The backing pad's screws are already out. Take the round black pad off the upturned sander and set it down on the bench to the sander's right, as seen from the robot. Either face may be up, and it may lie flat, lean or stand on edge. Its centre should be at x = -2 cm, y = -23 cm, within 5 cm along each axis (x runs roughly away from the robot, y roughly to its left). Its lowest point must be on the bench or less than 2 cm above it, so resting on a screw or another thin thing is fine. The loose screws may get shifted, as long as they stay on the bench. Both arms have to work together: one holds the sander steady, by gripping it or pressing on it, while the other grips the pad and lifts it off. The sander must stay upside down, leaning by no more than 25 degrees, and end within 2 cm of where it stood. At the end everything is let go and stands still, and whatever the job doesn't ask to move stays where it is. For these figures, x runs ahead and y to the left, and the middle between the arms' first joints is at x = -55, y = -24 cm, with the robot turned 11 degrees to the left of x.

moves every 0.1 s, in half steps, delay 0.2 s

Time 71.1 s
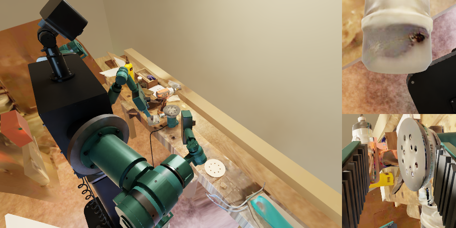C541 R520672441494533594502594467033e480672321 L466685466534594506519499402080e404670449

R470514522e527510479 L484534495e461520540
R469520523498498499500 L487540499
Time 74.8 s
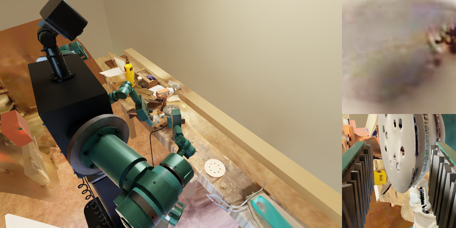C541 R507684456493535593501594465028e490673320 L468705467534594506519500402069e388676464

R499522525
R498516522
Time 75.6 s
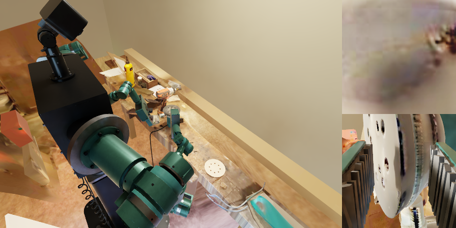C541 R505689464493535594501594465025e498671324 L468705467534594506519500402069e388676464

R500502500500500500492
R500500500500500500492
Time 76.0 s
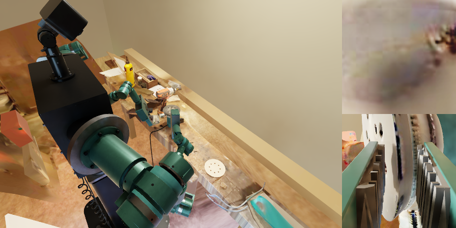C541 R506689464493535594501594465014e498671324 L468705467534594506519500402069e388676464

R500500500500500500495
R500500500500500500495
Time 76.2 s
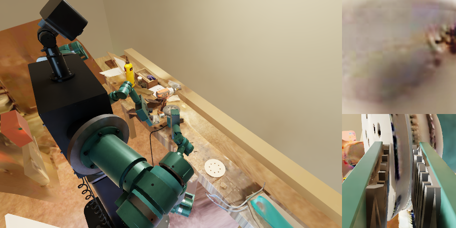C541 R506690464493535594501594465012e498671324 L468705467534594506519500402069e388676464

R500500500500500500495
R500500500500500500506
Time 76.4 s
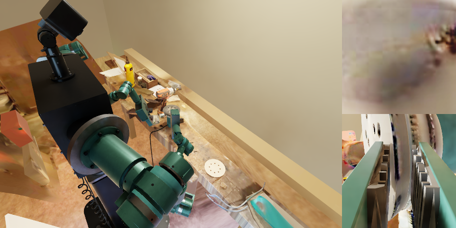C541 R506690464493535594501594465011e498671324 L468705467534594506519500402069e388676464

hold
hold
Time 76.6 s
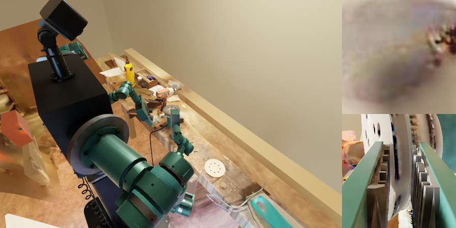C541 R506690464493535594501594465011e498671324 L468705467534594506519500402069e388676464

hold
R500496500
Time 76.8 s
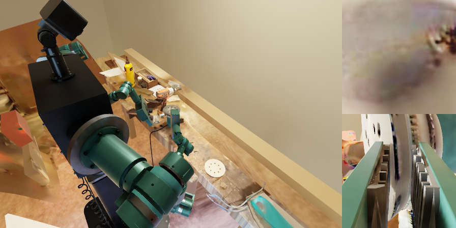C541 R506690464493535594501594465011e498671324 L468705467534594506519500402069e388676464

R500490500
R499478497
R500468496
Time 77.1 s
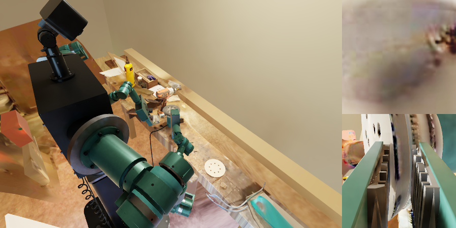C541 R506689464493535593501594465011e498671324 L468705467534594506519500402069e388676464

R500472496e511500497
R500478496e518500497
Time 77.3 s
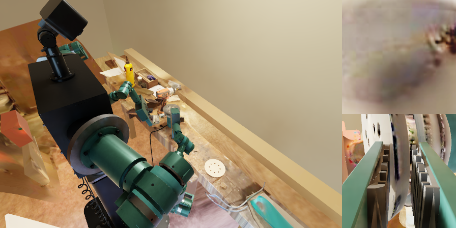C541 R506687464493535593501594465011e498671324 L468705467534594506519500402069e388676464

R501488498
R500496500
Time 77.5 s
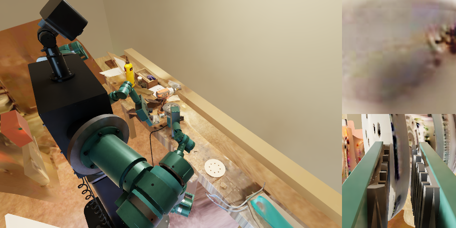C541 R506684463493535593500594465011e498671324 L468705467534594506519500402069e388676464

hold
hold
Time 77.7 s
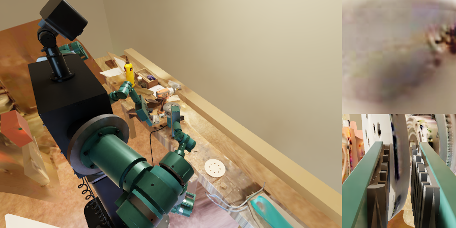C541 R506683463493535593501594465011e499671324 L468705467534594506519500402069e388676464

R512498488
R524498477
R546500456498500499500
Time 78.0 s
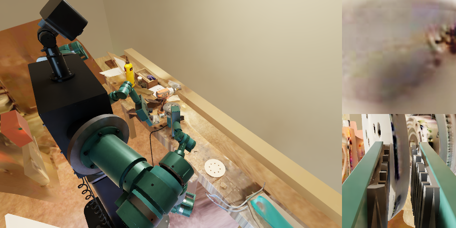C541 R506682462493535594501594465011e500672323 L468705467534594506519500402069e388676464

R564500438497500498500 Le501500522
R576504427494500499500 L500500500500500500514e503500525
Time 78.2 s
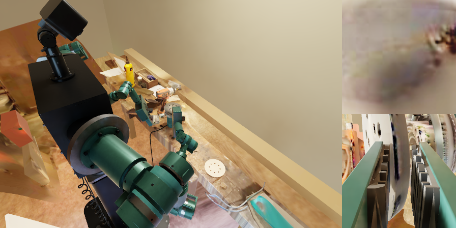C541 R510682458493535593501594465011e503673319 L468705467534594506519500402069e388676465

R579508424491500499500 L502500501500502500512
R581514426489500498500 L502500501498500499507
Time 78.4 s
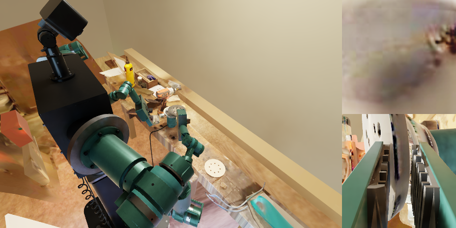C541 R518682451493537593502593463011e509673314 L468705466533594506518500402073e388676466

R580516427489500498500
R581526430488500500500 L498494499
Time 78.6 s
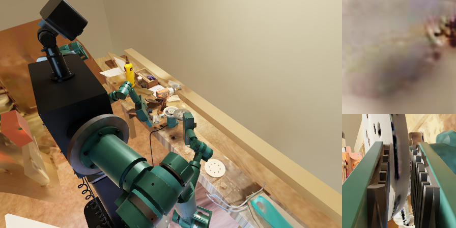C541 R527684443493541591502591460011e516674308 L467705466533594506518500402080e388676467

R580532432487500499500 L498488499
R575546436485500498500e539490460 L494476499e515496514
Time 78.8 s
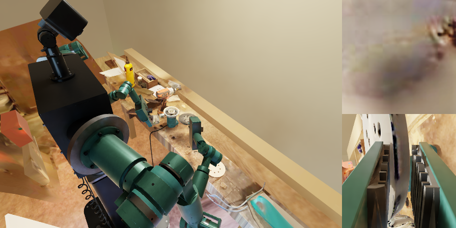C541 R533685437493543590502590457011e521673304 L467705466533594506518500402080e388676467

R571558443483500497500e529492468 L490466496e519496514
R552572457482500498500 L487454499
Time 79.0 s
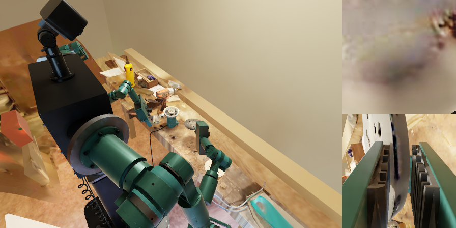C541 R541689430493548588503588452011e526672299 L466703466533594506518500402080e389676468

R539582468482500498500 L483446497
R523572481488500500500 L483442494
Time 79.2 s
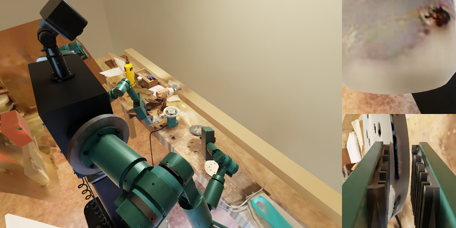C541 R549699423494555583504583445011e529671296 L464698466533594506518500402080e392675469

R510560492494500499500 L484440495
R503544499 L490454496
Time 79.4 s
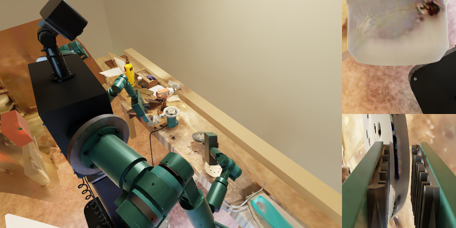C541 R552707421494559580504581441011e530671295 L462692466533594506517500402080e395674468

R500532500 L495472497
R500524500 L497486498
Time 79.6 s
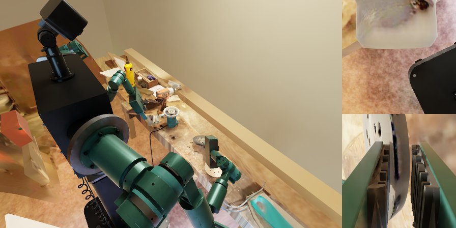C541 R553711421495560580505580440011e530671295 L461688465533594506517500402080e398674467

R498522499 L500496500e506498513
R497516501 Le504498517
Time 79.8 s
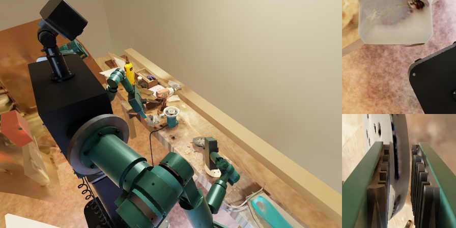C541 R553714421495560580505580441011e529671296 L460685465533594506517500401080e400673467

R498512499
R498506499
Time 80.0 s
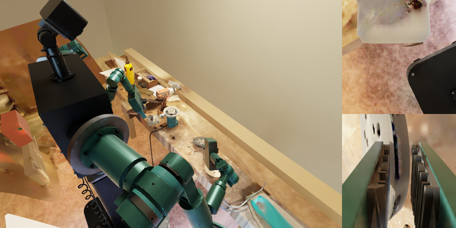C541 R553715421495559580504581441011e528671296 L460685465533594506518500402080e401673467

hold
hold
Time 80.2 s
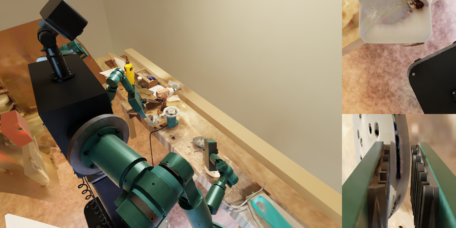C541 R553716421495560580505580440011e528671296 L460685465533594506518500402080e401673468

hold
R501498498500500500514
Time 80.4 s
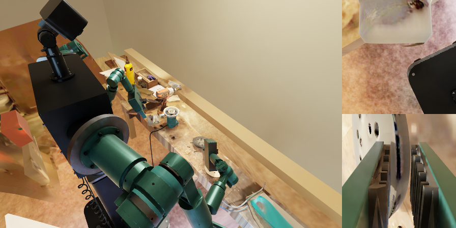C541 R553716421495560580505580440011e528671296 L460685465533594506518500402080e401673468

R499496497500500500510
R500496496500500500517
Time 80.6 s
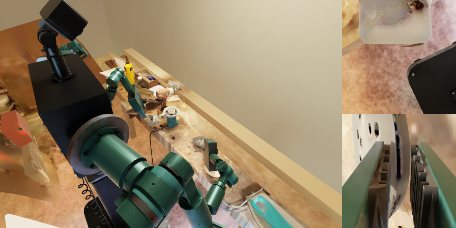C541 R553717421495560580505580440013e528671296 L460685465533594506518500402080e401673468

R500496493500500500511
R502488485500500500505
